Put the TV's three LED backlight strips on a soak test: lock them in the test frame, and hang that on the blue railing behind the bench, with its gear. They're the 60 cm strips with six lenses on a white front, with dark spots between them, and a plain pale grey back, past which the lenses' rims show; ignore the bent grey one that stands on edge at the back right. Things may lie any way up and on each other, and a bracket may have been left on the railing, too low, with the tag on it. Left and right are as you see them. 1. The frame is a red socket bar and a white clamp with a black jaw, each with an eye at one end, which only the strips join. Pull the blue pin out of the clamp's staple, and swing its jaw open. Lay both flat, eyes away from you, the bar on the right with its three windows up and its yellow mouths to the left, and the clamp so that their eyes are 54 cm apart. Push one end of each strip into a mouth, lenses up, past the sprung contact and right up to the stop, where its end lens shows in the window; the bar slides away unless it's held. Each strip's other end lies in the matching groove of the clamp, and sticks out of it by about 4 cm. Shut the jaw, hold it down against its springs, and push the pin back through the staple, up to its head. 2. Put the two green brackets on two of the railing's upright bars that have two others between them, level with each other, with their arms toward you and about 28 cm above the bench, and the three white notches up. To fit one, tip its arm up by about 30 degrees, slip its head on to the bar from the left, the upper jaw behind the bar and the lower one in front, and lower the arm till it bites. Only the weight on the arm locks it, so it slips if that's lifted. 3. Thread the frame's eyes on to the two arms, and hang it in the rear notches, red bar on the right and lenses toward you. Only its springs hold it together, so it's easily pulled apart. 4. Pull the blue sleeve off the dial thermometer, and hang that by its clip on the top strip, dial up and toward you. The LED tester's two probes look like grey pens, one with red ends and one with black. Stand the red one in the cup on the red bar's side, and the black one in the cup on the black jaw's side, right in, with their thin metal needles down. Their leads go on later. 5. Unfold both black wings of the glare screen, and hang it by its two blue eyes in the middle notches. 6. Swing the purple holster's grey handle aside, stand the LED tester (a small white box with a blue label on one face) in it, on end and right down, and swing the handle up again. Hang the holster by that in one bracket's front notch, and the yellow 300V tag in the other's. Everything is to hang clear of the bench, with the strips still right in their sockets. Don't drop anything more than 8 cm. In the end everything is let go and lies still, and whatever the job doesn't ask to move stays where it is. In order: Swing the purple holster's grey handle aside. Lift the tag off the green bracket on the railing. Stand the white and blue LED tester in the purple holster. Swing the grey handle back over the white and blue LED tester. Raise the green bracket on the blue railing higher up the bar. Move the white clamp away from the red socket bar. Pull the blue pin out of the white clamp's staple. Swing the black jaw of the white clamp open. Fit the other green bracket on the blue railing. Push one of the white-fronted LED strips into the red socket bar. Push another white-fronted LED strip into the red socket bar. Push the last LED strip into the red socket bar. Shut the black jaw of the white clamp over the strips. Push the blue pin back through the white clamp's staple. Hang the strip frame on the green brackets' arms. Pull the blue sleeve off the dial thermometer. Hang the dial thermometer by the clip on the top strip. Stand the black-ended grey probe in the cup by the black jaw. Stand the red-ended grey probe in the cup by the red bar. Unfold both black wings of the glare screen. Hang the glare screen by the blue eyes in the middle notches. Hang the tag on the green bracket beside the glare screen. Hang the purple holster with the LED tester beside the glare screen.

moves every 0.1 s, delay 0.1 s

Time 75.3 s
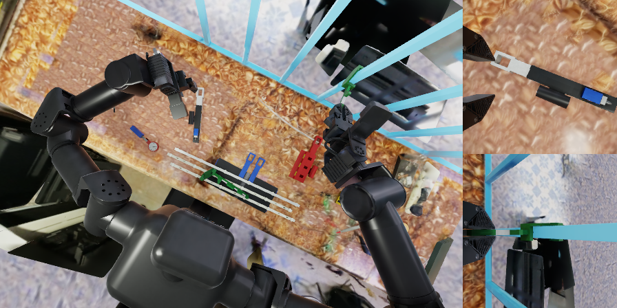C591 R581677279531571563590501455008e577606158 L454730303510599504403510477044e372674263

R499503499 L508503498500507502500
R499503499 L509503497500506501500
R500502500501500499494 L507505497500507502500e508496508
R500502500502500498494 L509507495499508502500e509495509
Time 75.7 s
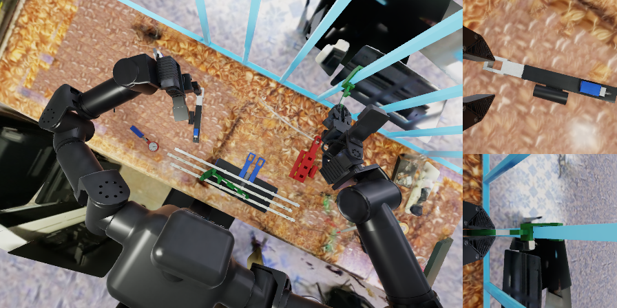C591 R581678279532569565590501456008e578607157 L457732301506600503401507488044e376675265

R500503500 L507504498500507502500
R500503500 L507503498500506502500
R500502500501500500494 L505505497499505501500
L505505498499504501500e504494505
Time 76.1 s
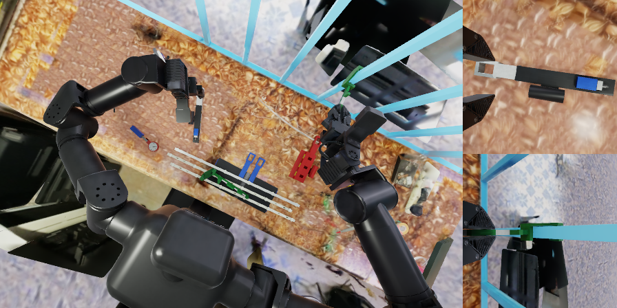C591 R581679279532568566590500456008e579608157 L459734300504600502400504497044e379674268

L504505498499503501500e503491506
R499501500501500499494 L503503500500503501500
R499501500 L502503500
R500502499 L503504499500502500500
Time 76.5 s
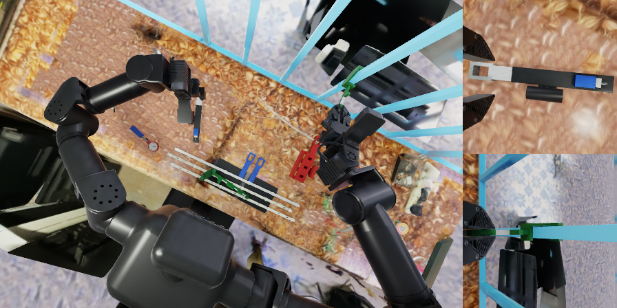C591 R581679279533567567590500455008e579609157 L460736300502600501400502500044e381673269

L503504498500503500500
L503504498e502493504
L503503499500502500500e502491505
R499501500501500500494 L501501501
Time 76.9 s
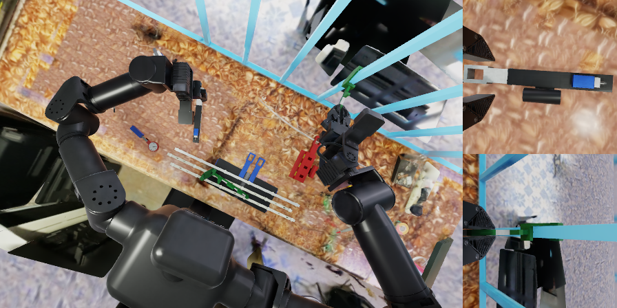C591 R581679279533567567590500455008e579609156 L461738299502600501400502504044e381672270

L502501501500501501500
L502502499
L503502499500502500500
L502502499e501494503
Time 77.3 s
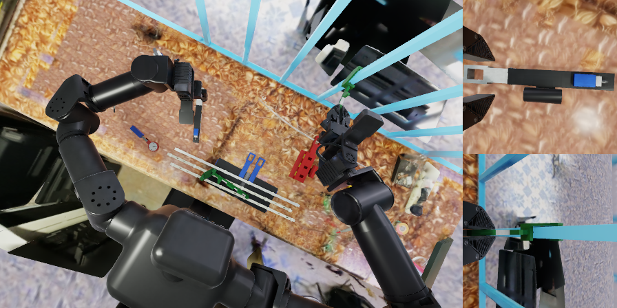C591 R581679279533566567590501455008e579609156 L461738299501600501400501505044e382671271

R500501500 L502502499e501493504
L501501501500501501500
L502501500
R500500500501500499494 L502502499
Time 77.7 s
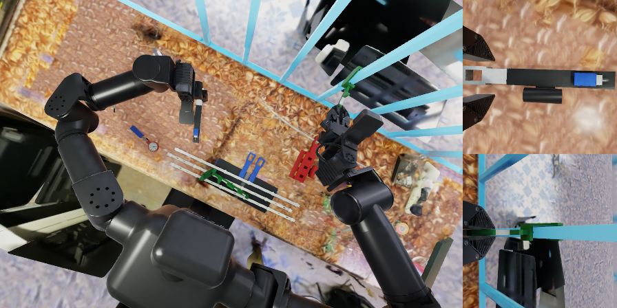C591 R581679279533566567590501455008e579609156 L462739299500600500400500507044e383670271

L502502498500502500500
L502503498
L502502499e502494503
Le501493503
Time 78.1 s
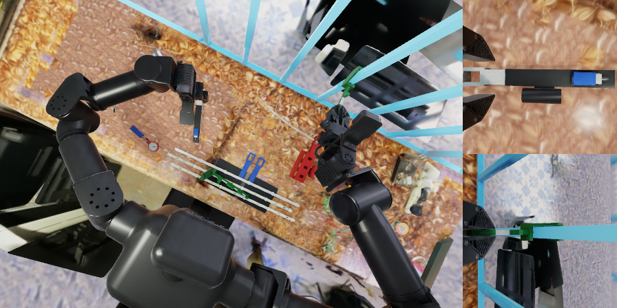C591 R581679279534565568590500455008e580610156 L462740298500600500400500509044e383670272

L500498502
hold
hold
hold
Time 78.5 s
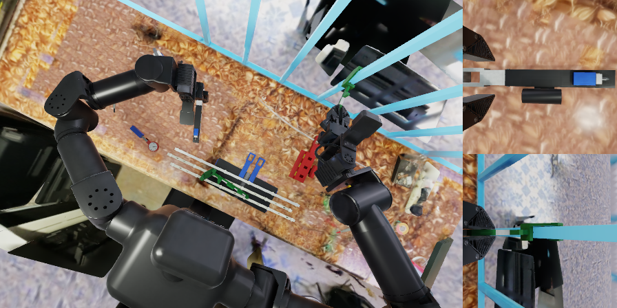C591 R581679279534565568590500455008e580610156 L462740298500600501400500508044e383668272

hold
R500502500501500500494 L500504499
R500503500502500499494 L500508499
R500503500502500499494 L499509499
R500503500502500499494 L499509500
R500503500 L500508500
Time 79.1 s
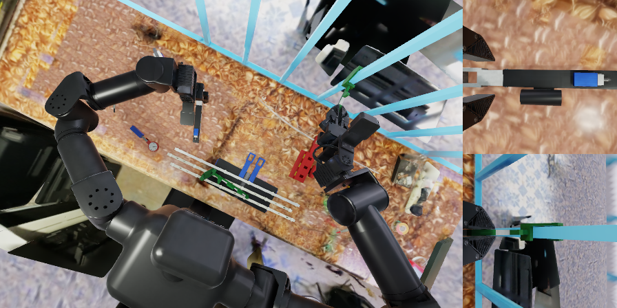C591 R581680279535563570590500455008e580611156 L462742299500600501400500508044e383669272

R500503500502500500494 L500508499
R500502500 L500507499
R500502499501500499494 L500506499
R501502500 L500506499
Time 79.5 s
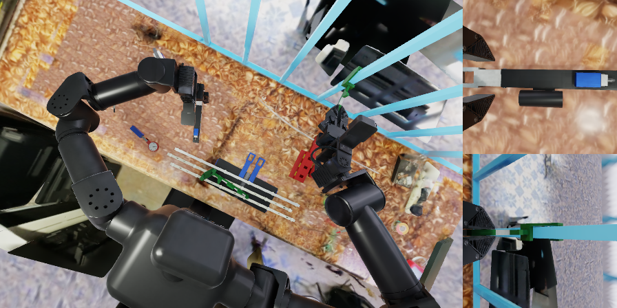C591 R581681279535561571590500456008e581612155 L462745299500600501400500508044e384670272

R500502500502500499494 L500506499
L500506499e502496502
R500502499 L500505499e502496502
R501502500 L499502501
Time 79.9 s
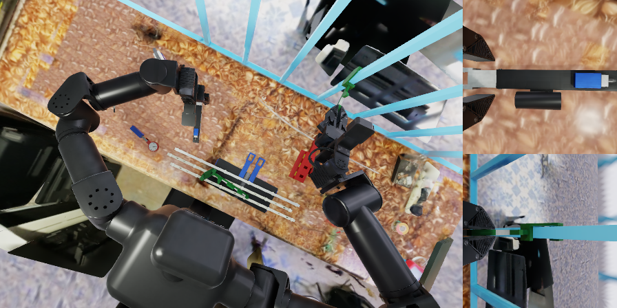C591 R581681279536559572590500456008e581613155 L462747298500600500400500509044e384670272

L499501501
R500501500501500500494 L499503501
L500503501
R500501500 L500504500
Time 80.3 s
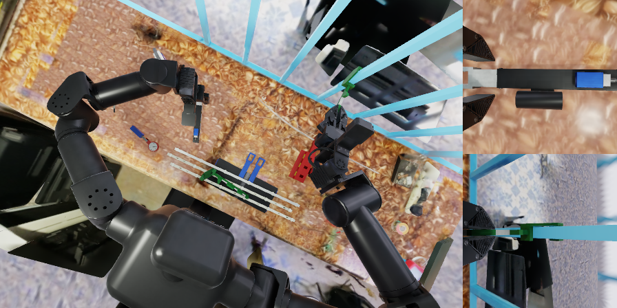C591 R581682279536558573590501456008e582614155 L462747299500600501400500508044e384669272

R501501500501500499494 L500504499
R501502500 L500504499
L500503499
L500503499
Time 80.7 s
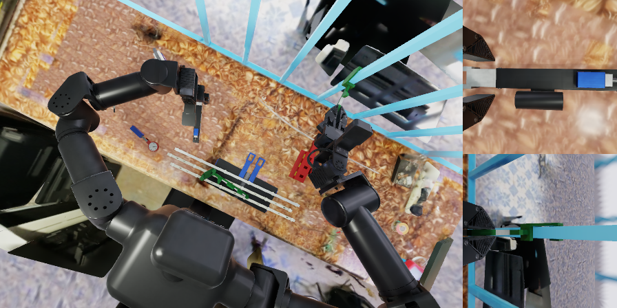C591 R581682279536557573590500456008e582614155 L462748298500600501400500508044e384670272

R500501500501500500494 L500504500
L500504500
L500504499
L500503499
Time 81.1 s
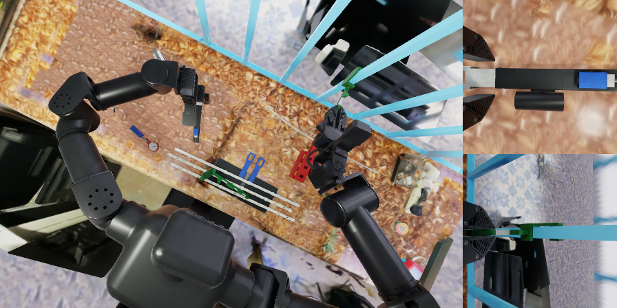C591 R581682280536557574590501456008e582615155 L462749299500600501400500508044e384670272

L500502499
hold
hold
L500501499499501500460
L500501500499501500460
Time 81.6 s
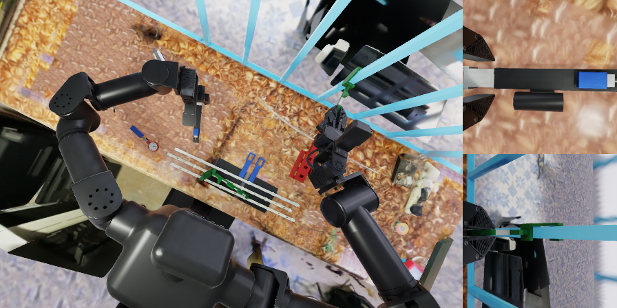C591 R581682280536557574590501456008e582615155 L462750298500600500400500508040e384670272

L500500500500500500465
L500499500500500500477
L500500500500500500477
L500500500500500500477
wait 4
R500501500501500500523
R500501500501500500523
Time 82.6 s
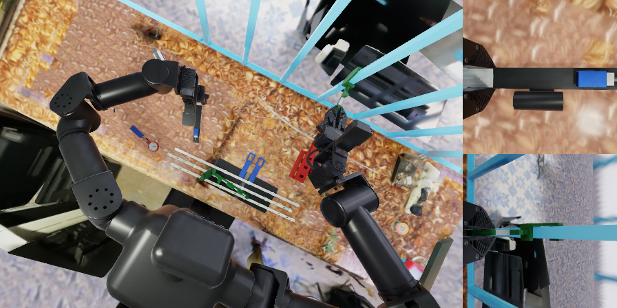C591 R581682280536556574590501456010e582615154 L462750298500600500400500509024e384670272

R500501499500500500519
R500500500500500499507
hold
hold
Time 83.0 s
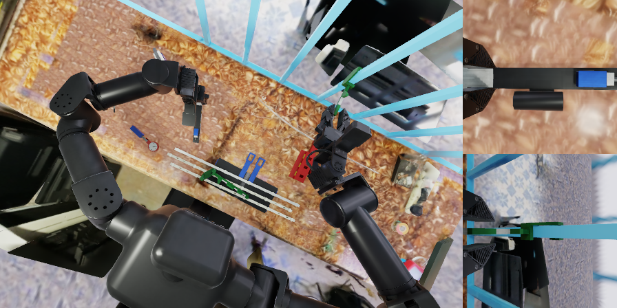C591 R581682279537556574590501456029e582615154 L462750298500600500400500509024e385670272

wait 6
R500499499 L501494503500501500490
R499498497 L501489505500503500490
R499497497 L502485507500504500490
R499496497 L503484508501504500490
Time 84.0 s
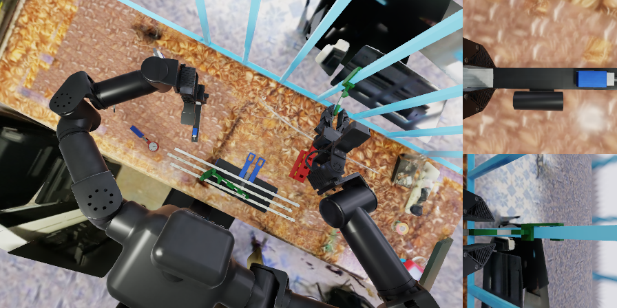C591 R581682279536556574590500456029e582615154 L462747299499600499401499513024e385669273

R499496497 L504484509501503499490
R499497497 L503487507500503499490
R499497496 L503491510500505500490
R499496495 L504493513500507500490
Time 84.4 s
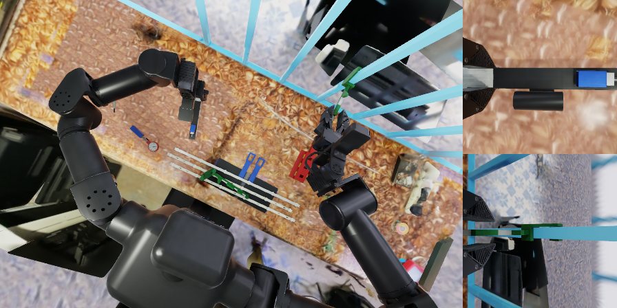C591 R580681278537556575590500456029e582615153 L462743302499600500402499519024e387668275

R498496495 L505493515500508499490
R499496496 L504494513500507499490
R499497496 L504498512500506500490
R499496496 L504502512500506500490
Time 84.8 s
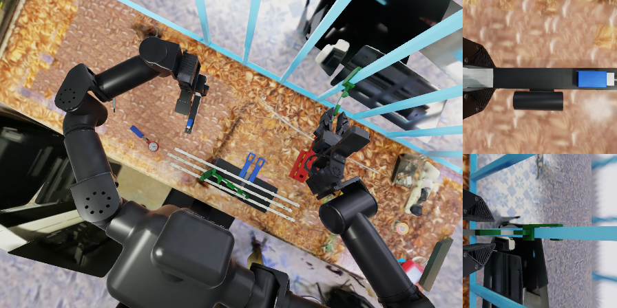C591 R579680276537556575590500456029e583615151 L463741307500600500404500529024e392667277

R498496496 L504503512500507500490
R499496496 L504502511500506499490
R499497497 L504501509500504499490
R499498498 L503503507500503500490
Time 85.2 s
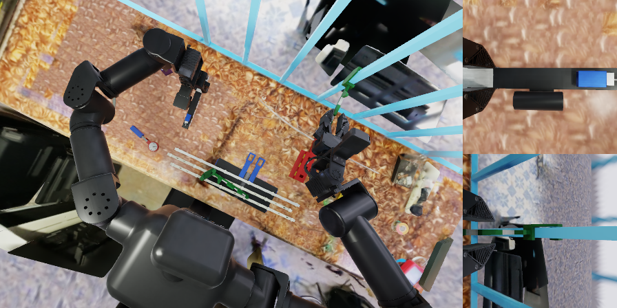C591 R579679275537556575590500456029e583615149 L464742311500600500407500537024e397667278

R499498498 L502505504e507497503
R500498498 L502506503500502500490e505497502
R500498498 L501505504
R500498498 L502504503500502500490
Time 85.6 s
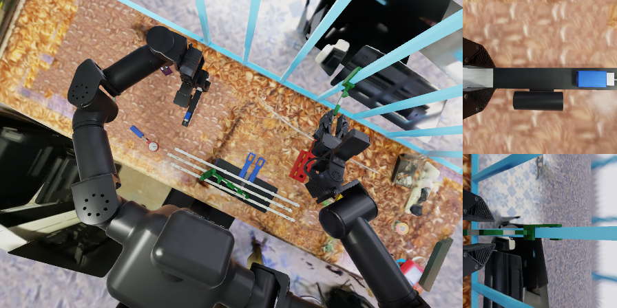C591 R578679274537556575590500456029e583615149 L465745313500600500408500540024e400667279

R500498499 L501504502
R500499499 L501504503
R500499499 L501503502500501499490
R500498499 L501503501
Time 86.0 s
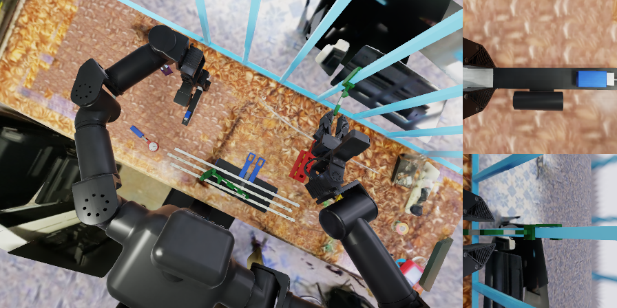C591 R578678274537556575590500456029e583615148 L465746313500600500409500541024e401667279

R500498499 L501503501
R500499498 L501503501500501500490
L501502501
L501502501
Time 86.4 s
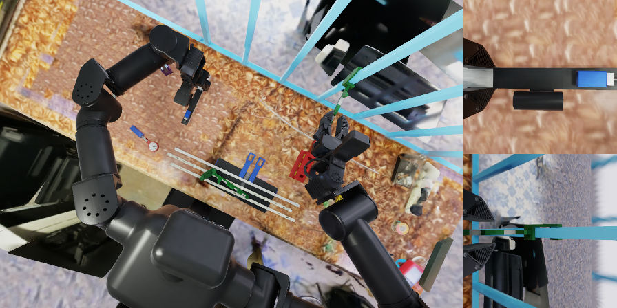C591 R578678274537556575590500456029e583615148 L465748314500600500410500543024e402667279

R500498499 L501502501
L501502501
L501502501500501500490
L501502501
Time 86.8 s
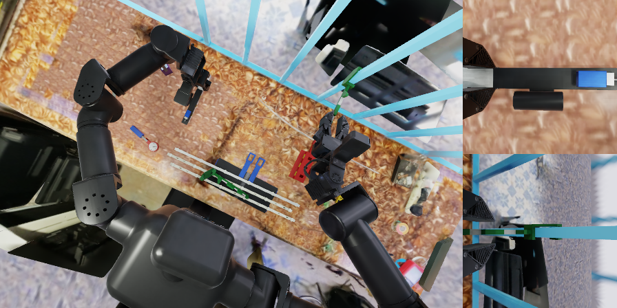C591 R578678273537556575590500456029e583615148 L465749315500600500410500543024e403668279

L502502501
L501502501500501500490
R500499499 L501502501
L501502501
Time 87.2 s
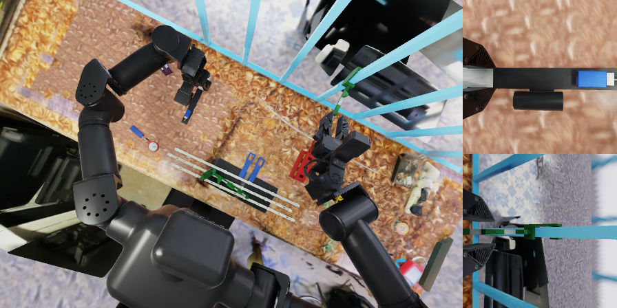C591 R578678273537556574590500456029e583615147 L465750315500600500410500544024e404668280

hold
hold
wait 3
L500500500500501500522
L500500500500501500522
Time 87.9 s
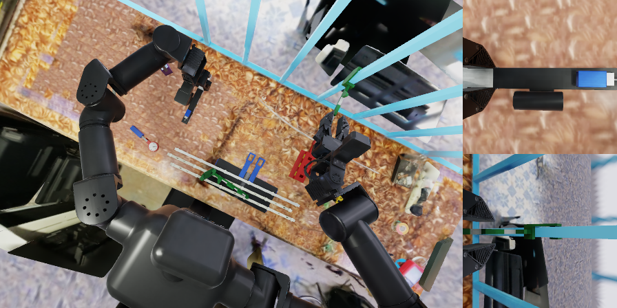C591 R578678273537556575590500456029e583615147 L465750315500600500410500545024e405668280

L500500500500500500519
L500500500500500500508
hold
hold
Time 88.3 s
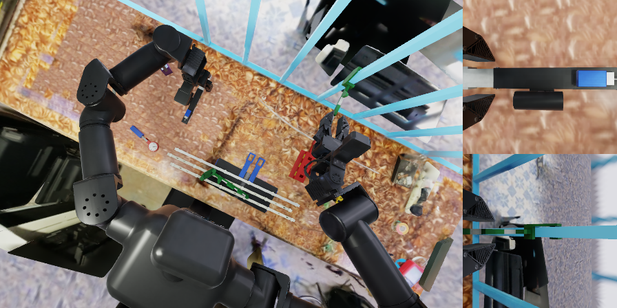C591 R578678273537556575590500456029e582615147 L465750315500600500411500545044e405668280

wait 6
R496497496499499500500 L500498500
R492494492498499500500 L500495500
R491491492498498499500 L500494500
R490490492498497499500 L499494501
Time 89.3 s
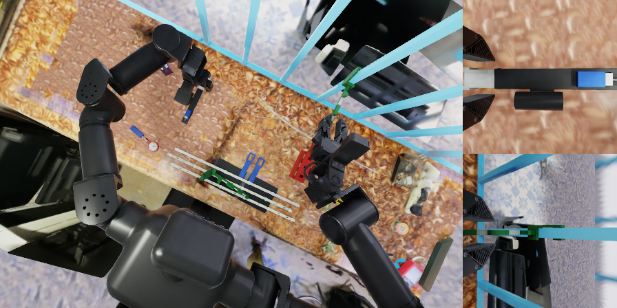C591 R576677271536558573590499457029e582615146 L466749315500600500411500545044e405668280

R491490492498498499500 L499494500
R491489492498498499500 L499494500
R490490492498497499500 L500494500
R493491495 L500496501
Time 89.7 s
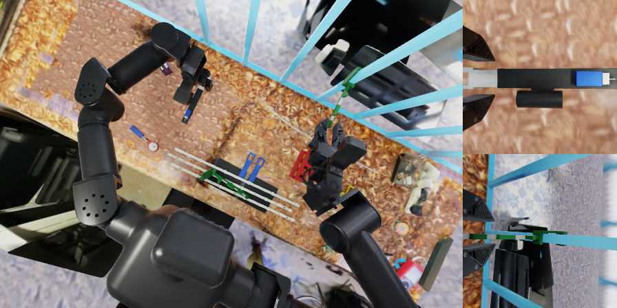C591 R572674267534561572592497460029e581613143 L466747315500600500411500545044e404667280

R492495495499498498500 L500496500
R490498493497497498500 L499495500
R488499492497496499500 L499494500
R488497493497496498500 L499493500
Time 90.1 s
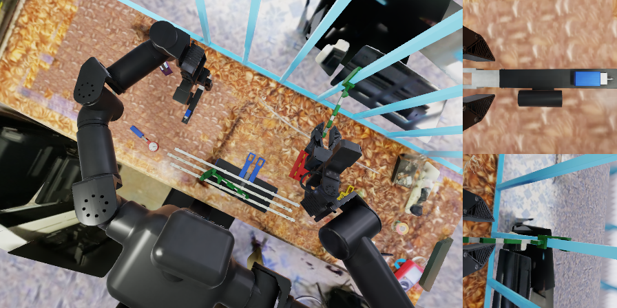C591 R568673263532563571593493464029e580612141 L466744315500600500411500545044e404666280

R487498492497496499500 L499493500
R488497492497496498500 L499494500
R489498492497496498500 L499494500
R489499493497496499517 L499494500
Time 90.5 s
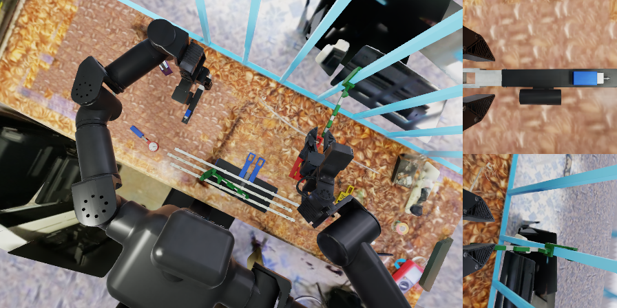C591 R564673259530566569595490469029e580611140 L465742315500600500411500545044e403665280

R488501493497496499517 L499494499
R487501493497496498513 L499494499
R487502493496496498505 L499494498
R488501493496495498500 L499494498
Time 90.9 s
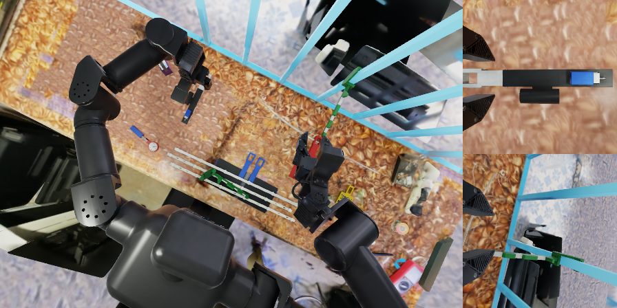C591 R559675257527569567596487474045e579609139 L465740314500600500411500545044e402664280

R488501493497495499500 L498494498
R490501494498497499500 L498495499
R490502494498497499509 L498495499
R489503494497495499509 L498495497
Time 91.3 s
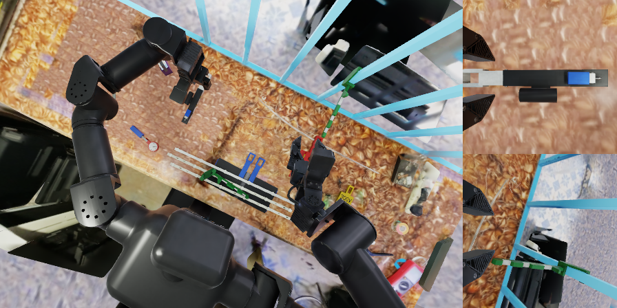C591 R555676253525572565597484480048e578608139 L465737313500600500411500545044e401663280

R488503493496495499507 L498495496
R488503493497496498500 L497496496
R488503493497495498500 L497496496
R487504492496495499500 L497495496
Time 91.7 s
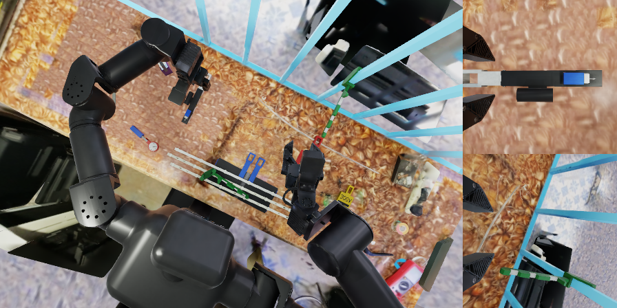C591 R550678250521575563598482488054e577606139 L464736312500600500411500545044e399663280

R491502495498496499500 L498496497
R491502496498496499500 L497497497500499500494
R489504494497496499500 L497497496500499500494e494492500
R488504493497495499500 L496497495500500500495e494491500
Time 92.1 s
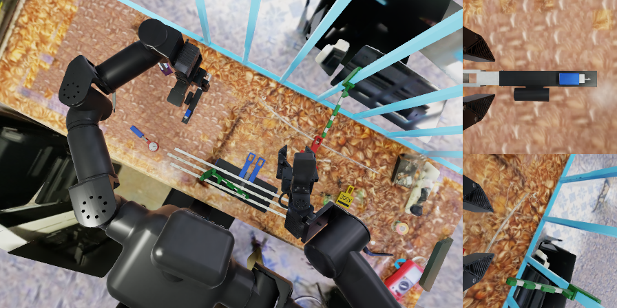C591 R546680247519577560598481494054e576605140 L463734310500600500410500545040e397662280

R488505493497495499500e500499503 L496495496
R488504493497495499500 L497495496
R487506493497495499500 L497496495
R490505495497496499500 L498497496
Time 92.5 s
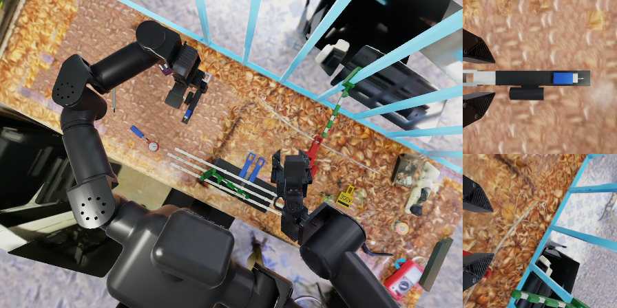C591 R541681244516580558598479501054e576604141 L462733309500600500411500545039e394660279

R490505494497496500500 L497498496500500500495
R489505494497495500500 L497498495500500500495
R488506493497495499500 L496498495
R488507493497495499500 L497498494
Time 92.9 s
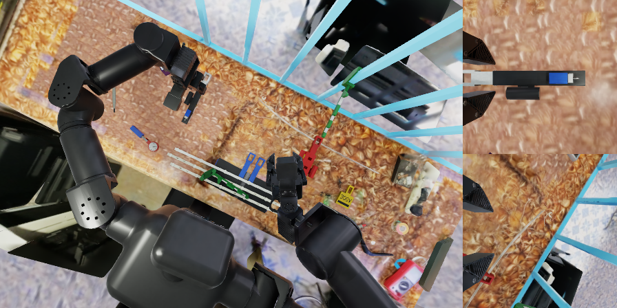C591 R537683242513582556597479508054e575602142 L462732307500600500411500545034e392659279

R488508492497495500500 L496498494
R488507493497495500500 L496498494e494493499
R490505495498496499500 L497499496e496492500
R490506495498495499500 L497497496
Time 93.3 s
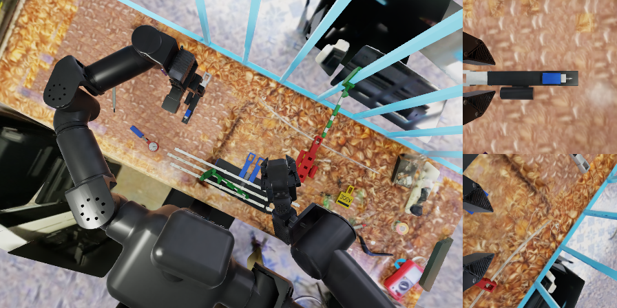C591 R533686239510584553597479514054e574601144 L460731305500600500411500545034e390658278

R489507494497495500500 L497497495
R489507493497495500500 L497498494
R488507493497495499500 L497499494
R488508493497494499500 L496499494
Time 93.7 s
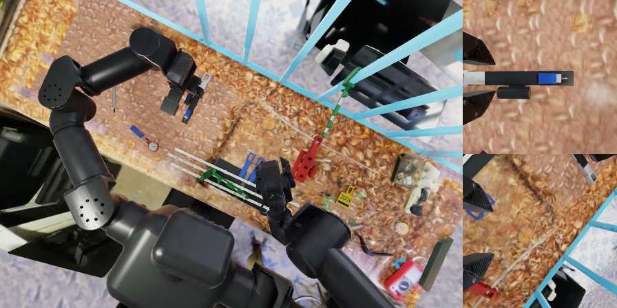C591 R529689236507586551595479522054e574600146 L460730303500600500411500545034e388657278

R488508493497494500500 L496499494
R490507494498496500500 L496500495
R490507494498496500500 L497500494
R489507494498495500500 L496500494
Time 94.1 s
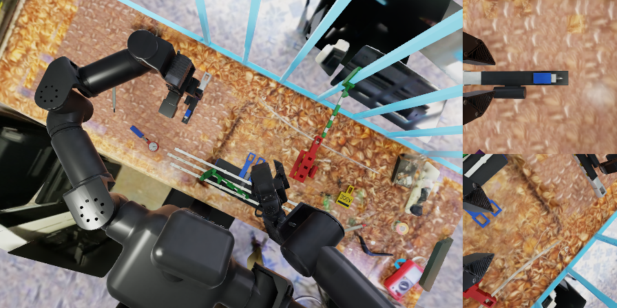C591 R525692233504588548594480529054e573599148 L459730301500600500411500545034e386656277

R488508494498494500500 L496500494
R488509493497494500500 L496500494
R488509493497495500500 L497500493
R489508494498495499500 L497500493
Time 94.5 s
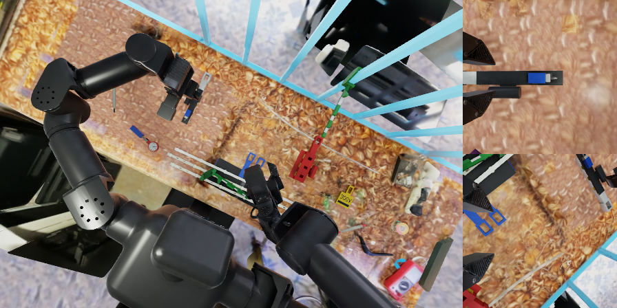C591 R520695231500589545591481536054e572598151 L458729299500600500411500545034e384656276

R489507495498495500500 L497500494
R489507494498495500500 L496500495
R489508494498495500500 L496500495e496494499
R488509494498494500500e502504511 L496500494e496494499
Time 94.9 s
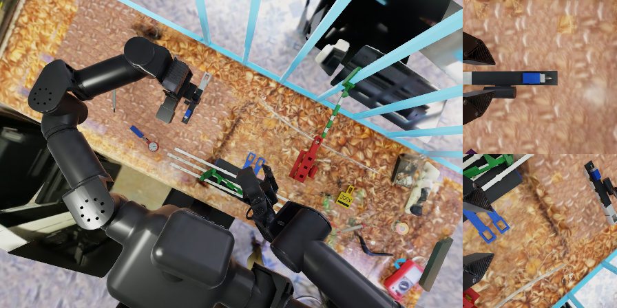C591 R516698228498591542589482543054e572598154 L456730296500600500411500545034e383656275

R488509494498494501500e503505511 L497499495
R488509493498495501500 L497499495
R488509493498495500500 L497500494
R488509494498495500500 L497500494
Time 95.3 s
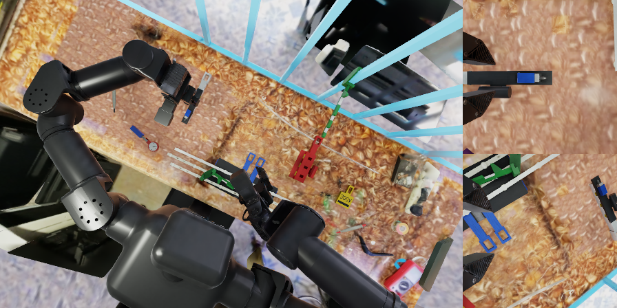C591 R512701225495592539585484549054e572599157 L455729295500600500411500545034e381654274

R488509494498495501500 L497501494
R488509494498495501500 L496502494
R488510494498495501500 L496502494
R488510494498494501500 L496502494
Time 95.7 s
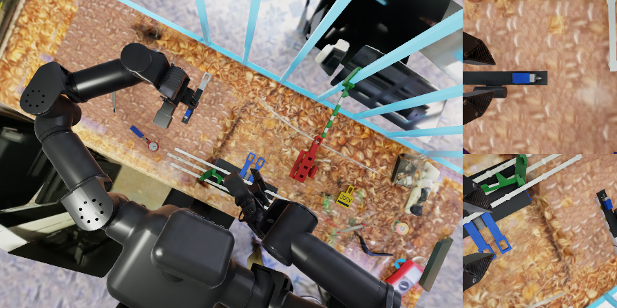C591 R508705223491593537582486555054e572599162 L454729292500600500411500545034e379654274

R488510494498494501500 L497502494
R488510494498495501500e502508515 L497502494
R488510494498495501500e502509515 L497502494
R491507495499496500500 L497502495
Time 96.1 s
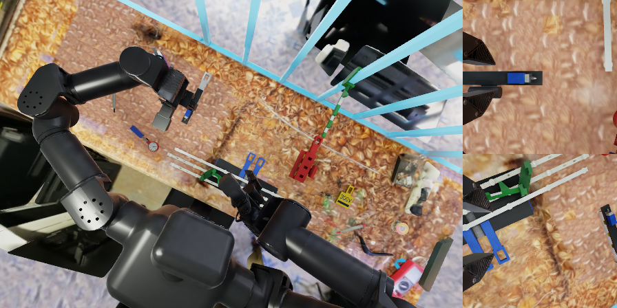C591 R504709221488593534578488561054e572600167 L453730291500600500411500545034e378654273

R491508495499496500500 L497502495500499501500
R490509496499496501500 L497503495
R489511494498495501500 L497503494
R489511494498495501500 L496503494
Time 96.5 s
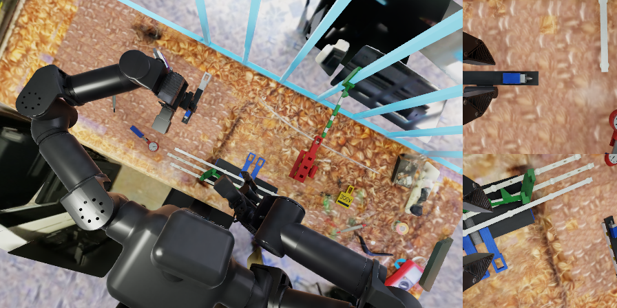C591 R501712219486594531574489566054e571602171 L453730289500600501411499545034e377654272

R488511494498495501500e502511515 L496503494
R488511494498495502500e502512515 L496503494
R488511494498495502500 L497503494
R491509496499497501500 L498503495
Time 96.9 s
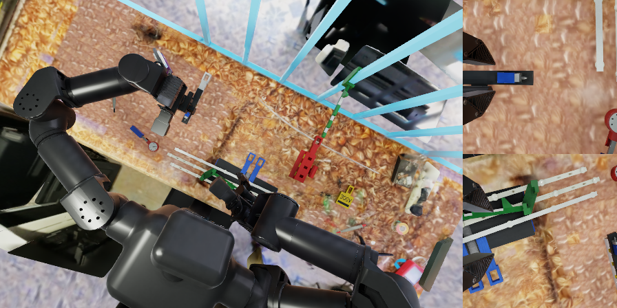C591 R497716217483594528570491571054e571605177 L452731287500600501411499545034e375654271

R492510496499497501500 L498503496
R491511496499496501500 L497504496
R490513494498496501500 L497504495
R490513495499497501500 L497505495
